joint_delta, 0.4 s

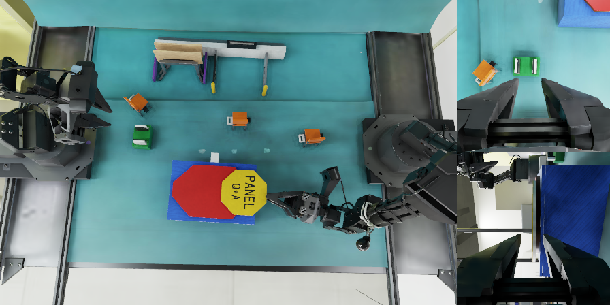R joints 49 31 49 -114 87 -100, -138 -103 93, 28 96 1, 1 1 -100, 24. L joints 10 -52 49 -6 63 11, 19 268 223, 0 -49 -87, -100 0 0, 25. Camera -205 1 869, 22 0 -97, 2 -100 0

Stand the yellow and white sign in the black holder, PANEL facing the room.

R465511478471488493499 L500500500500500500501
